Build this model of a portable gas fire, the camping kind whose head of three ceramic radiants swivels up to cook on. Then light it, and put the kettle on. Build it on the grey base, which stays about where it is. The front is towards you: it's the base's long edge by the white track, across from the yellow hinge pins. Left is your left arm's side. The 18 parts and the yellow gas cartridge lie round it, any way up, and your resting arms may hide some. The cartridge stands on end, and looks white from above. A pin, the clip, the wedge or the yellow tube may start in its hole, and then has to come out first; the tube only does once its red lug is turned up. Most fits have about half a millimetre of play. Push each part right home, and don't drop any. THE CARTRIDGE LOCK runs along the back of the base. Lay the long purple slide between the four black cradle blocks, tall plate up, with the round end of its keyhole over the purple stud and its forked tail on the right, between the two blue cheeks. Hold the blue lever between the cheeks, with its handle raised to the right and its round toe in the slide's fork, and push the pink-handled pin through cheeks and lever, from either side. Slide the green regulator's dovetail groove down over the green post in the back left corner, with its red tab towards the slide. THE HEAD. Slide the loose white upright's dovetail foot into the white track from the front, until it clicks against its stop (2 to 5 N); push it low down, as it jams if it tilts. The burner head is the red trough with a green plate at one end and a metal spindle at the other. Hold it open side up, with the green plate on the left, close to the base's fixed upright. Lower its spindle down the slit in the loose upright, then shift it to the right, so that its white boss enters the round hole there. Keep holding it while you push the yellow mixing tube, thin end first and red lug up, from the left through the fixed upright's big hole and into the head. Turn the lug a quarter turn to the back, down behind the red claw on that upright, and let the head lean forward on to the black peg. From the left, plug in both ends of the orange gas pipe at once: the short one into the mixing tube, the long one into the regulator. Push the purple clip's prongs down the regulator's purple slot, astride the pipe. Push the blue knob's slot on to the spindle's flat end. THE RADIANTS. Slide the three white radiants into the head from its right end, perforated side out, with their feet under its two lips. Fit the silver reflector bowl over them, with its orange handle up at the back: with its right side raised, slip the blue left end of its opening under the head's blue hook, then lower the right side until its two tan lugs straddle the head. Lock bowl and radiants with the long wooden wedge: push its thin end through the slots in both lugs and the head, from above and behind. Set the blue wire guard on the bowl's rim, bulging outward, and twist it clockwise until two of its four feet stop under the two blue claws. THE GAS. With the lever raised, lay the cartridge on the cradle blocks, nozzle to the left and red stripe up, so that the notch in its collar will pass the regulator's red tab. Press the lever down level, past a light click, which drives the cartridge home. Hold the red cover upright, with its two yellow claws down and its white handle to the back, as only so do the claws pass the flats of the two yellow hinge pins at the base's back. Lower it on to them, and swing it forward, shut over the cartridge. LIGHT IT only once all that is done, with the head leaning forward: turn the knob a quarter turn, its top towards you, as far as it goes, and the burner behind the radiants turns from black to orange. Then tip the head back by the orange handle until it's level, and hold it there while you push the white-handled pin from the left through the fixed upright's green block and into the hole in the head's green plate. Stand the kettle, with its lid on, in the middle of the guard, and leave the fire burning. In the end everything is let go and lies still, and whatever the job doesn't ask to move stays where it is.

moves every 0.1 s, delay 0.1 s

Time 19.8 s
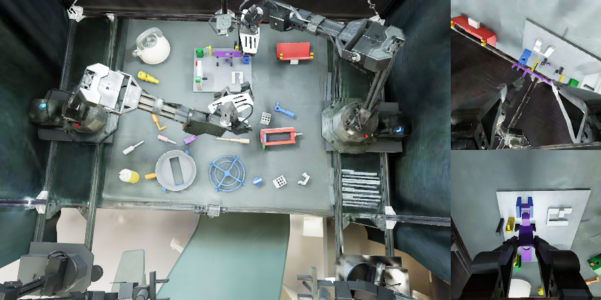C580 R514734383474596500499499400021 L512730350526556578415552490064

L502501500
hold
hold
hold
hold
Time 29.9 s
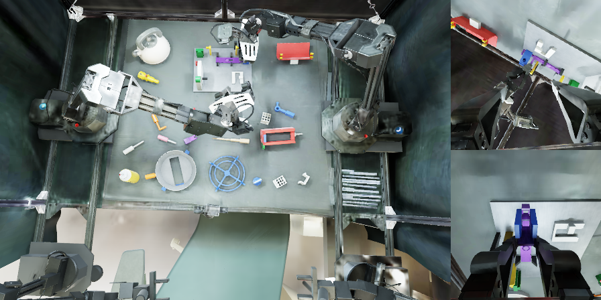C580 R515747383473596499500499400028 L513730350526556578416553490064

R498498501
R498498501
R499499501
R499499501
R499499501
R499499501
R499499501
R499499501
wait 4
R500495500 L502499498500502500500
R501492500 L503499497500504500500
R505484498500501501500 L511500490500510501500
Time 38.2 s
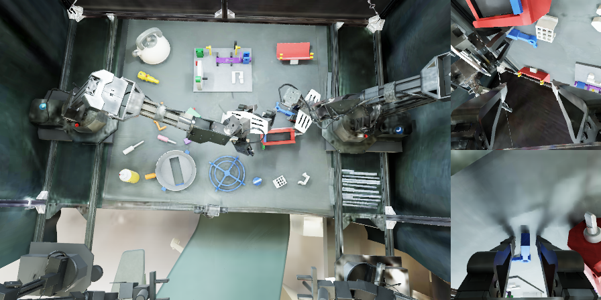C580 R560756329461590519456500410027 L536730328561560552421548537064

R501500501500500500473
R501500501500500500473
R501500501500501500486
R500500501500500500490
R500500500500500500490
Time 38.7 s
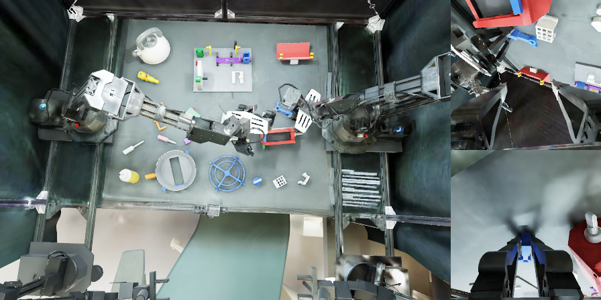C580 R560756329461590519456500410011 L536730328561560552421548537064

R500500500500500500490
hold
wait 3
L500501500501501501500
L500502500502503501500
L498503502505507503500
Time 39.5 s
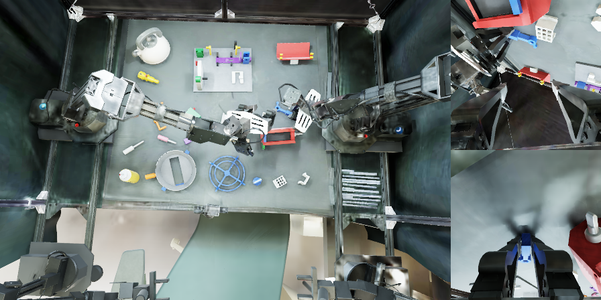C580 R560756329461590519456500410011 L536730328561560552421548538064

L497505502509510505500
L496502502511513506500
L496502503512514507500
L495500502513515506500
L494500504513515506500
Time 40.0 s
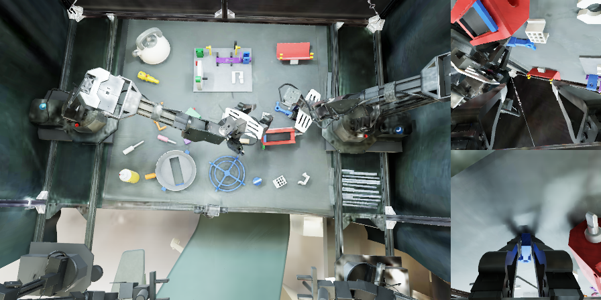C580 R560756329461590519456500410011 L535732327565558549425536556064

L493499505513516506500
L492499505513516507500
L491499505513515507500
L490500504512515507500
L489501503512515507500
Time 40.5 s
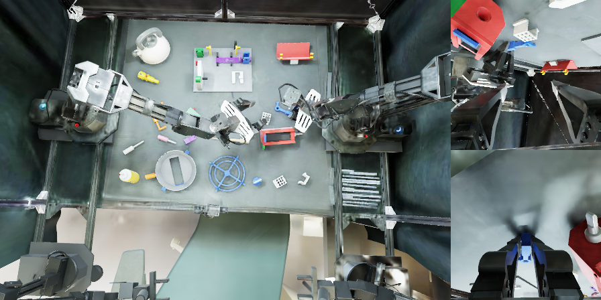C580 R560756329461590519456500410011 L533731326572555542442514581064

L488501503512515506500
L487503504513515507500
L486503503513516507500
L485503502513516507500
L483504502513517507500
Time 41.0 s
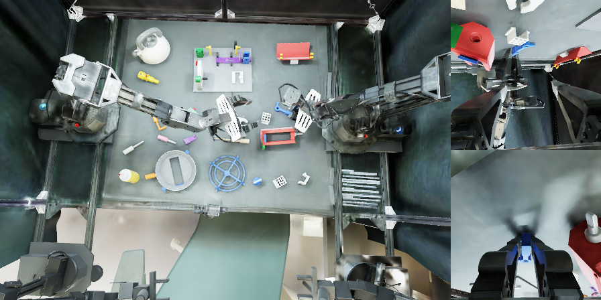C580 R560756329461590519456500410011 L528730325577555533465493593064

L482504501513517507474
L481505501513517508474
L481506501513517508484
L480506501513517507500
L479507500512517507500
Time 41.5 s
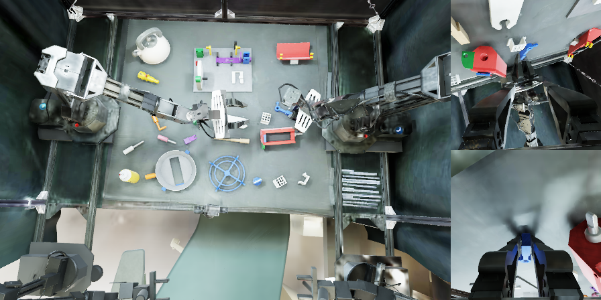C580 R560756329461590519456500410011 L521730323579556523490474596038

L478507500513517507500
L478509500513517507500
L478509500513516507500
L476510500512516507500
L476510499512517506500
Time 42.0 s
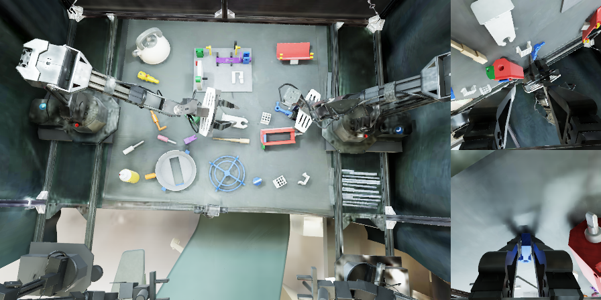C580 R560756329461590519456500410011 L512730321579560511522455587038

L475510499512517506500
L475511499512517506500
L475511499512517506500
L474512498512518507500
L474512498513518506500
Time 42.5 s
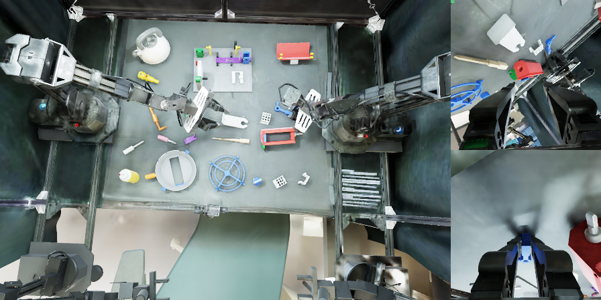C580 R560756329461590519456500410011 L502731318577563500546444569038

L474513498512517506500
L474513498512517506500
L474513498512518506500
L473513498512518506500
L474513498512518505500
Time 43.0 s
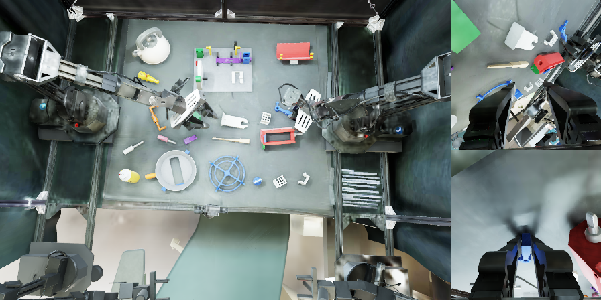C580 R560756329461590519456500410011 L492732315573568491564437544038

L474514498512518505500
L474515498512518506500
L474514498511518506500
L474514498512518505500
L474514498511518505500
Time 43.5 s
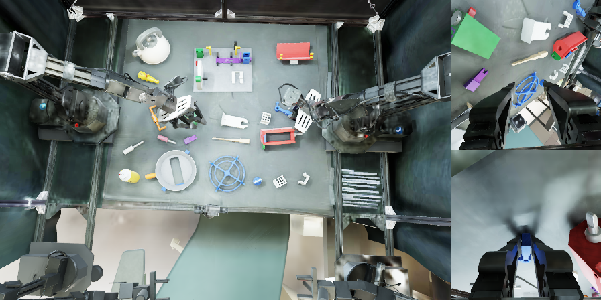C580 R560756329461590519456500410011 L480734312566573482575435509038

L474515498511518505500
L475515498511519506500
L476514498511519506500
L477514498511519505500
L478514499511518505500
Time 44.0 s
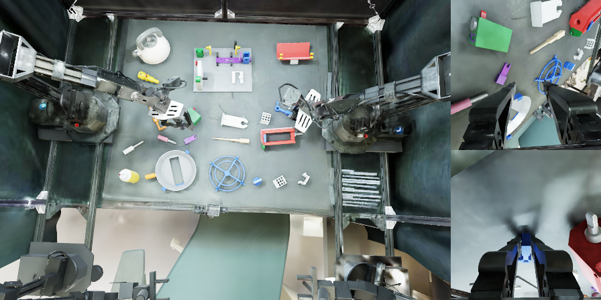C580 R560756329461590519456500410011 L470735310557579477575439475038

L479514499511518505500
L478514497511519505500
L479514496511520505500
L479514496510521506500
L480514496510521506500
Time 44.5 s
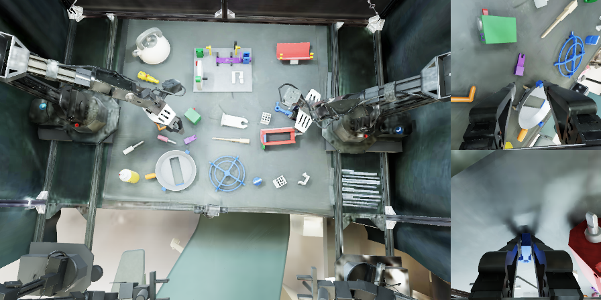C580 R560756329461590519456500410011 L463737309549584476566447448038

L482513497510520506500
L484512497510520505500
L485512496510520505500
L487511497509520505500
L488510497509521505500
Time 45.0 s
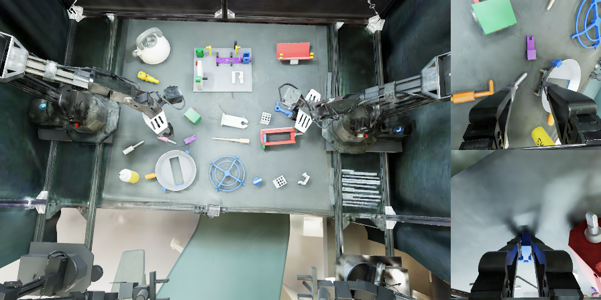C580 R560756329461590519456500410011 L454741308535591476546461420038

L491509498509520505500
L492510498509520506500
L493510497509520506500
L493510498509520506500
L494510498509521506500
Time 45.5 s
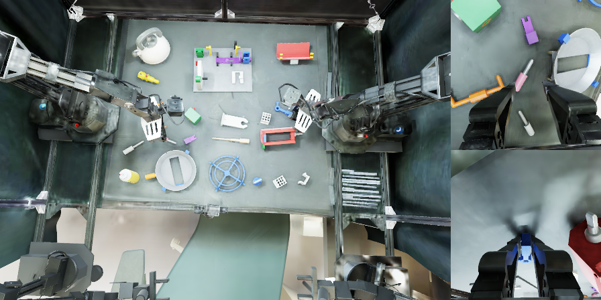C580 R560756329461590519456500410011 L448742307523595480520475405038

L496509498509521506500
L496510498509520507500
L497510499509520507500
L498510499509521507500
L498510500509521507500
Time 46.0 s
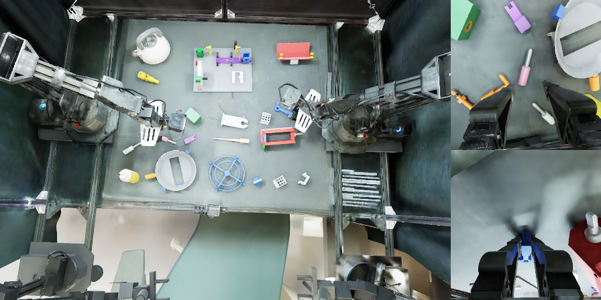C580 R560756329461590519456500410011 L445744307511599488489489401038

L499509499509519506500
L500509499508517506500
L501508499506512505500
L501507499504509504500
L502506500502504503500
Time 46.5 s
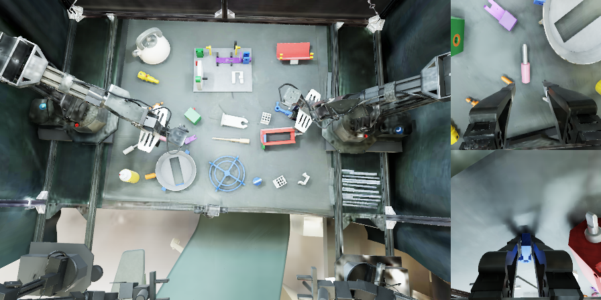C580 R560756329461590519456500410011 L444746306503600498465499406038

L502506499501502503500
L502506499
L502506499
L502506499
L502504499
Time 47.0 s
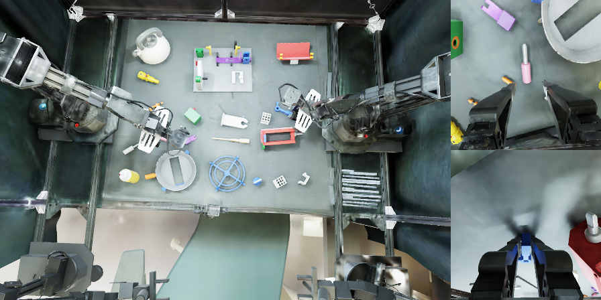C580 R560756329461590519456500410011 L444746307502600499462500407038

L501502499
hold
hold
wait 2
L500502500
L500505500
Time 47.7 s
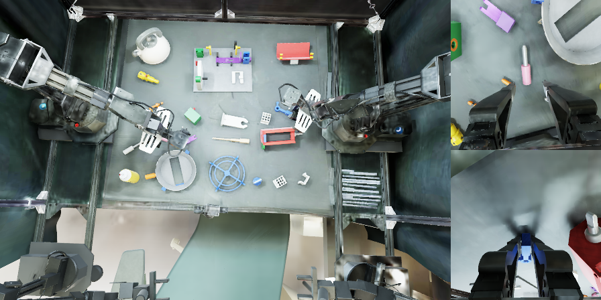C580 R560756329461590519456500410011 L444747306501600500462500408038

L499510501
L497514502
L495516503
L493516504
L493515504
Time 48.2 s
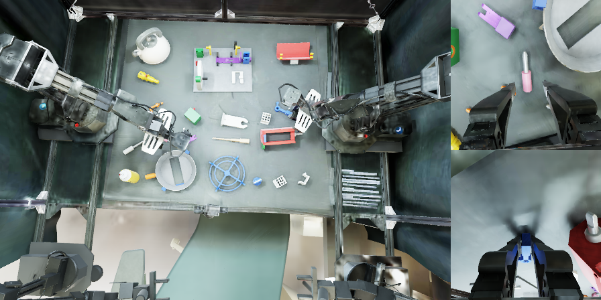C580 R560756329461590519456500410011 L446751306502600499461500408038

L493513504
L493512504501498502493
L493511504501498502493
L493510504
L493509504
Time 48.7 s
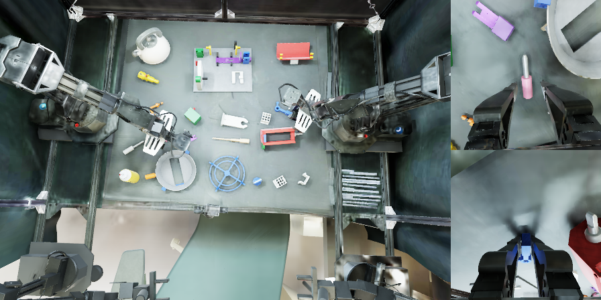C580 R560756329461590519456500410011 L446755306502600499462500408032

L493507504
L493505504
L493504504
L493504504
L493504504
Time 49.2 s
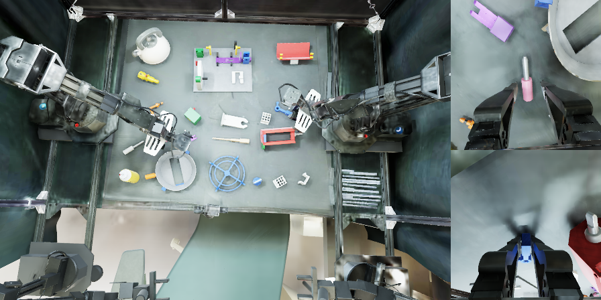C580 R560756329461590519456500410011 L445756306502600499462500408031

L494503503
L497502502
L498501502
L498501502
L498501502500500501469
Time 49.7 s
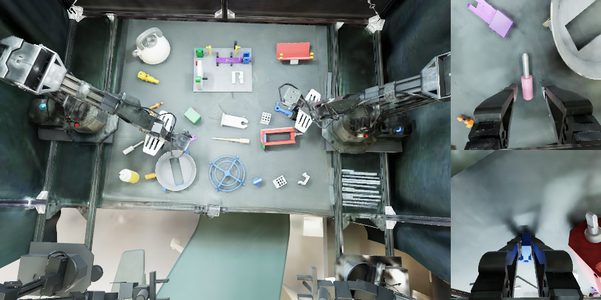C580 R560756329461590519456500410011 L445757306501600499463500407031

L498501502500500501469
L498501502500500500483
L498501502500500500487
L498501502500500500487
L498501502500500501487
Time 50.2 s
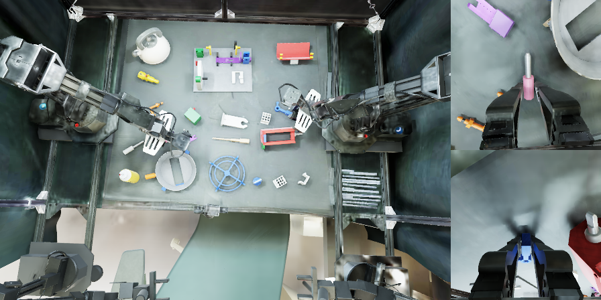C580 R560756329461590519456500410011 L444757306501600499463500407014

L498501502
L498501502
L498501502
L498501501
L498501501
L498501502
L498501502
L498501501
R500498501500501499490 L499496503501500500490
R500496502501503497490 L500491504502500499490
R498492505501507495490 L506480509504500497490
R495488507500509494490 L511471512505500494490
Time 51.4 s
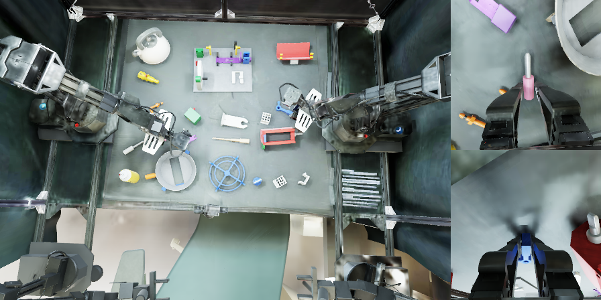C580 R561756330463591520455502411011 L444756308500600500463500407014

R490485509499512494490 L519465517506500493490
R487484511497514494490 L525464520506500492490
R487486510497512495490 L523469518504500493490
R487487511497512496490 L524472520504499493490
R486487512496513496490 L527472522504500493490
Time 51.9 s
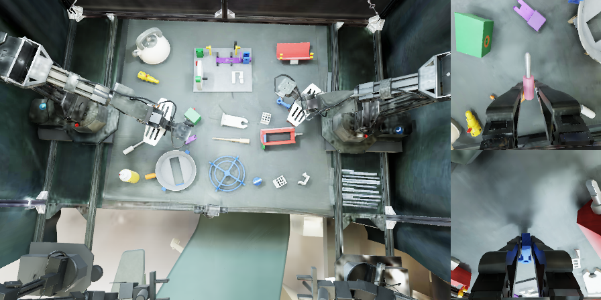C580 R561752334480595524440507420011 L449745316506599510463511408014

R486488512496512497490 L525474521504500494490
R486488514495512497490 L527474523503500494490
R485487515495512497490 L529474525503501493490
R485488515495512498490 L528477525503500493490
R485488515494512498490 L528479526504500494490
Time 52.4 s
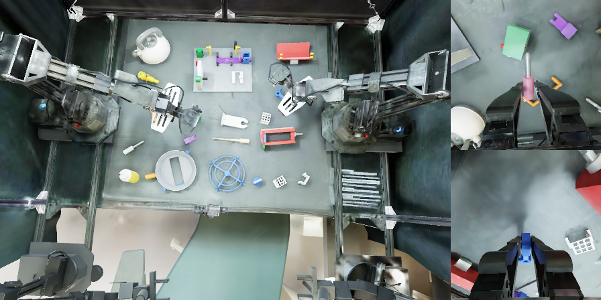C580 R558748339492598519427507432011 L458737327511598515464518408014

R484487516493512498490 L529479527504500494490
R484487516493512498490 L529479527504500495490
R483487517493511499490 L530480529504500494490
R483487518493511500490 L531481530504501494490
R483487518493511500490 L531481530504500494490
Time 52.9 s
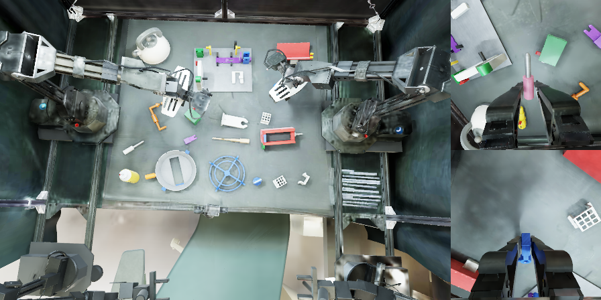C580 R554745345500600509417505445011 L467731339516597520465525410014

R483487520492511501490 L531481531504500494490
R482486520490511501490 L532481531505500494490
R483486520491510501490 L530482530504500494490
R482486521490509502490 L531483530504501493490
R481485522489509503490 L532483532505501493490
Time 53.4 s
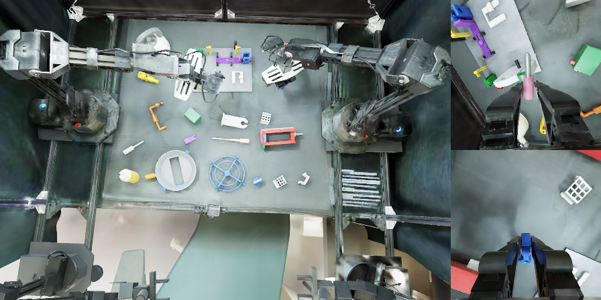C580 R550741352504600494409501459011 L478727353520595526466531411014

R482486522490509504490 L531484529505500493490
R482485523490508504490 L531485529505500493490
R481485523489507505490 L532487530505500493490
R482485522489506505490 L530487528505501493490
R482485523488506507490 L530488530506501493490
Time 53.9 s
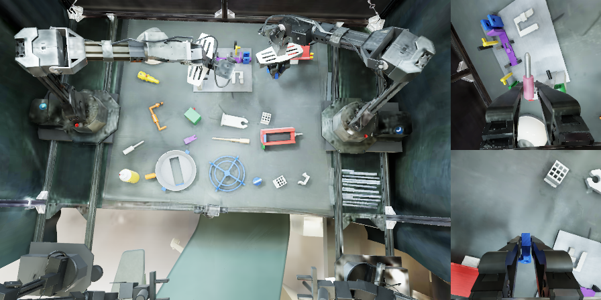C580 R545738359500597477405493469011 L487726365524592531468538413014

R481484524487506508490 L532490531506501492490
R483485522490505507490 L529491527506500492490
R483484523488504509490 L527493525506500492490
R481483525486503511490 L527495524507501491490
R481482527484502513490 L524495518506500492490
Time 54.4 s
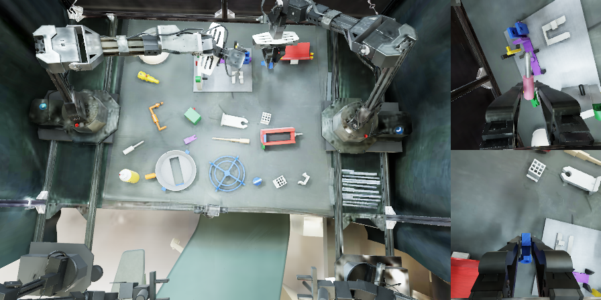C580 R539735367490589456404480481011 L498728378530588538470546417014

R482482527484502514490 L518494513505500493490
R483482524484500515490 L513490505503500494490
R484482521484499515490 L511487502502500495490
R486482519485498516490 L509486501501500495490
R487483517486497517490 L508486500501500496490
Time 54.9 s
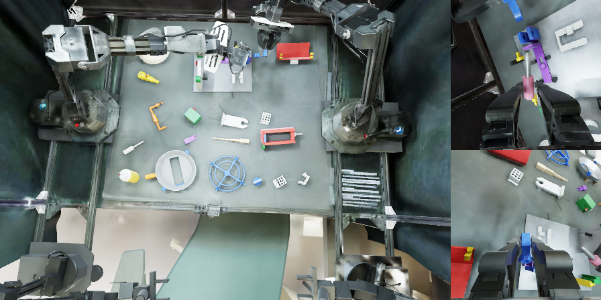C580 R533731376476571433409460490011 L501730382533585541471551419014

R490485513492498513490 L508486501501500496490
R492486510491497513490 L508486501501500496490
R492485510490496515490 L506488500501500496490
R494486509493498512490 L504490499500500497490
R495487509493498512490 L503493499
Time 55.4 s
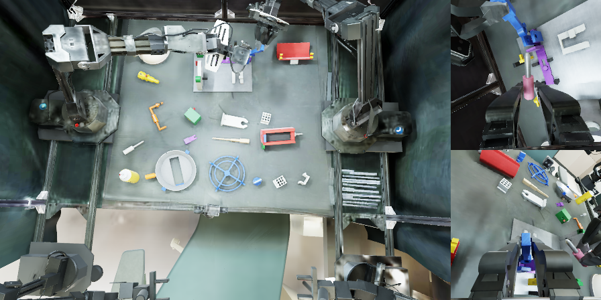C580 R531730379470553421417445495011 L503729382534584542473552419014

R495488508492497514490 L502493499
R495491507493497513490 L501494499
R496494506495498511490 L500496499
R497494506499499508490
R497494505501500506490
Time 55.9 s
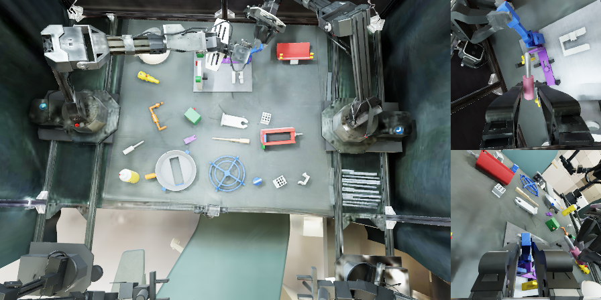C580 R530731380467537413424434501011 L503727382536584542474552419014

R497491505502500505490
R497489504502500505490
R497488504503500505490
R496489504503500505490
R497488504503500504490
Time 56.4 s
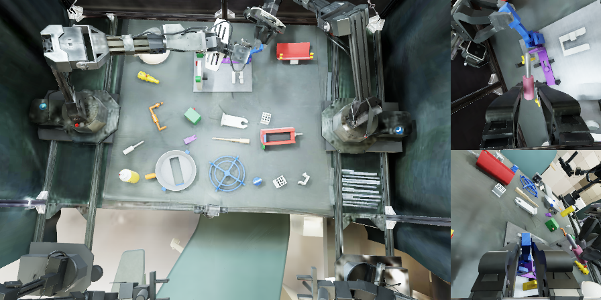C580 R530732380467535413425434502011 L503727382536584542474552419014

R497490504503500503490
R499491502502500503490
R499492502
R500494501
R500496501
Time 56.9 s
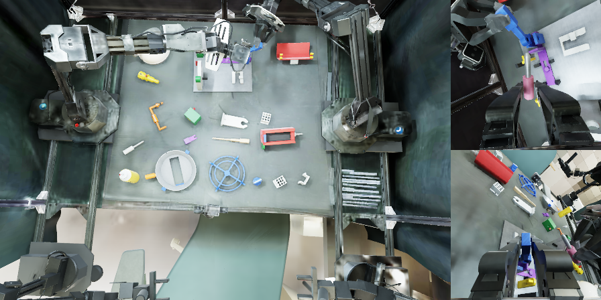C580 R529730381465536413428431500011 L503727382536584542474552419014

R500498501
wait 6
L500501500499499500490
R500501500500501500490 L501500500498498500490
R500502500 L500500500494496500490
R500504498499501499490 L500502501490494500490
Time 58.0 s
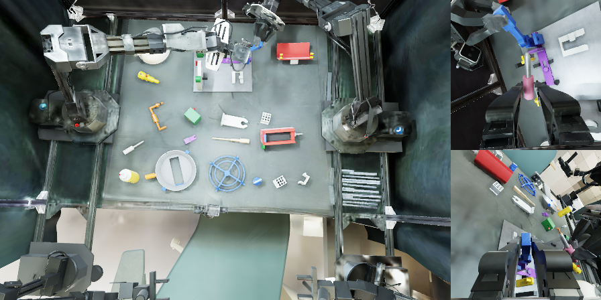C580 R529729382465536414428430500011 L503726381536584540475550417014

R500505498 L499504504486491500490
R501505498 L498507506484488500490
R501504497 L498508507483488501490
R501504497 L499508506482488500490
R501504497 L499508506482488500490
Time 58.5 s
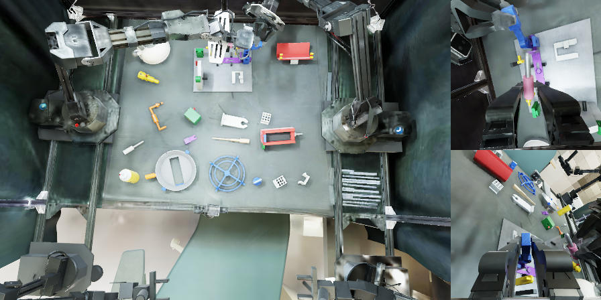C580 R529729382464537414428430500011 L504725382532591527487532406014

R501504497 L499508507482488500490
R501504498 L499508506482488501490
R501502498 L500506505482489501490
R500502499 L500507504482489500490
L499507504482488500490
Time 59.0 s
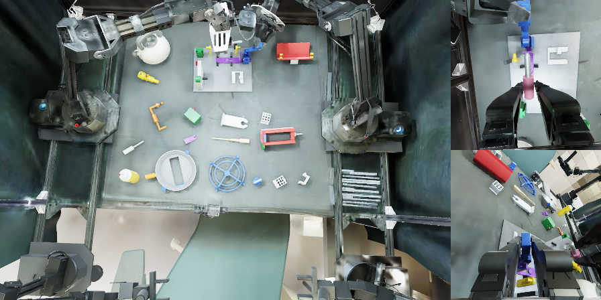C580 R529730381464536414428431501011 L504725383530595508503507400014

L499507504483489500490
L499506503485490501490
L499505502489493501490
L500506501492495500490
L500506501495497500490
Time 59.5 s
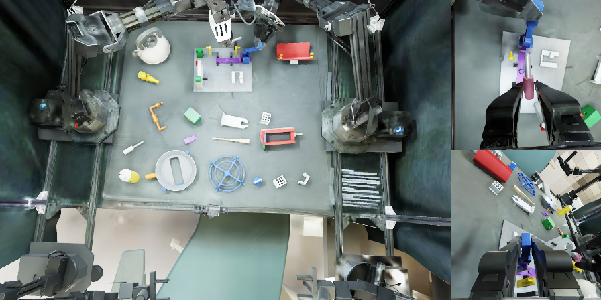C580 R529730381464536414428431501011 L504725384530595493517487402014

L500506501497498501490
L499506502
L499506503
L499507503
L499505502
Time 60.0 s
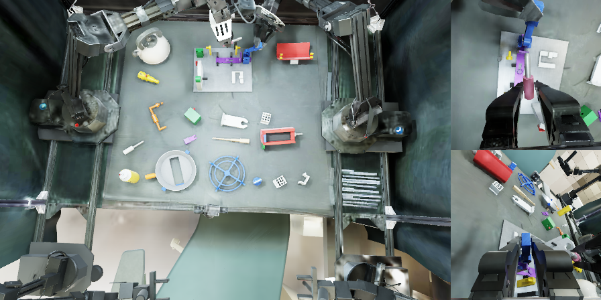C580 R529730381464536414428431501011 L504726384530595491518485403014

L500502501
hold
hold
hold
hold
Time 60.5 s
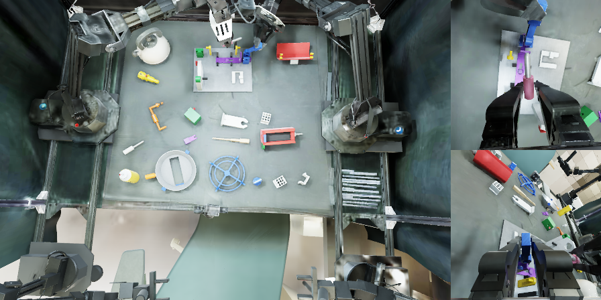C580 R529730381464536414428431501011 L504727384529595490519484403014

R500500500
R500501500
R501502500
R501503500499500501490
R500505500
R501505499
R501504500
R501503500
R501502500
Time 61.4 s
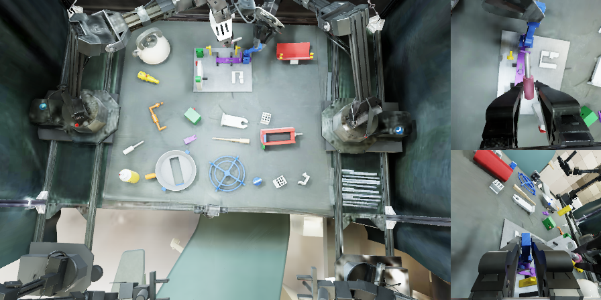C580 R529732381464535414428431502011 L504727384529595490519484403014

hold
hold
hold
hold
R501501500
R501503500
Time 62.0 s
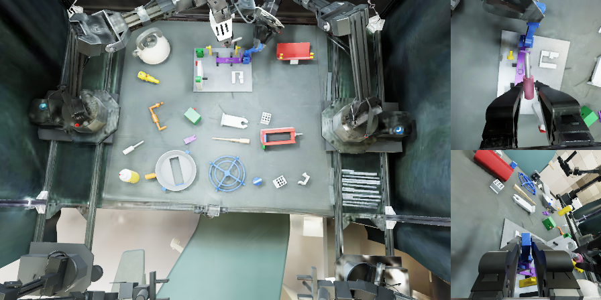C580 R529732381464535413428430502011 L504727384529595490519484403014

R501504500
R500504500
R500505500
R501506500
R501507500500499501490
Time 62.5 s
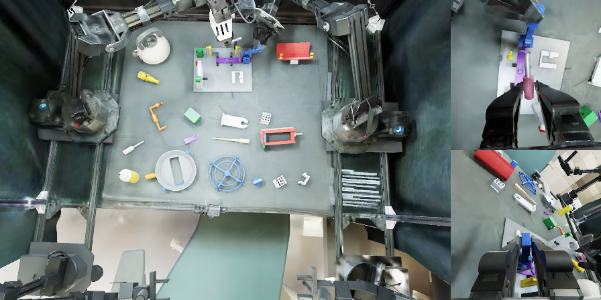C580 R529734381464535413428430502011 L504727384529595490519484403014

R501508500
R500508500
R499507500
R499506500
R499506500
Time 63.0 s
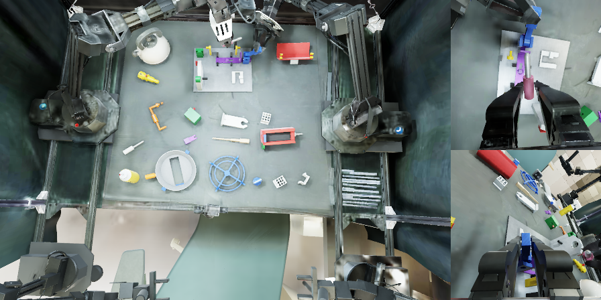C580 R529737381464534413429430502011 L504727384529595490519484403014

R499504500
R499502500
hold
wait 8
L500501499499499499490
L500500499498497499490
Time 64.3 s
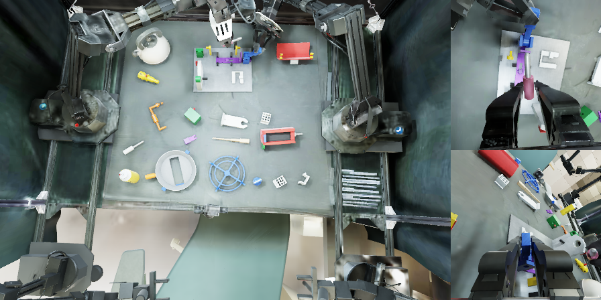C580 R529738381464534413429430502011 L504727384529595490519484403014

L500502498496492498490
L501503496494488497490
L503502494493485495490
L505500492492483494490
L507499488491482493490
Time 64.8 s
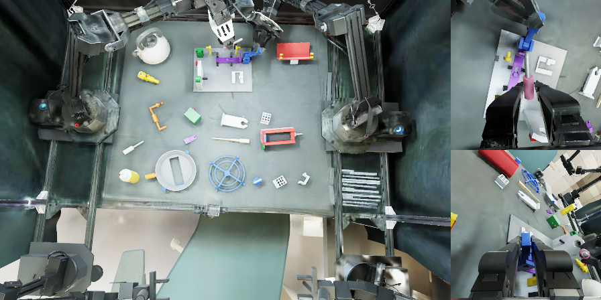C580 R529738381464534413429430501011 L505730383534593487533475409014

L509500487491481493490
L511502484491481493490
L513504481491482493490
L514505478491483493490
L515505476491483493490
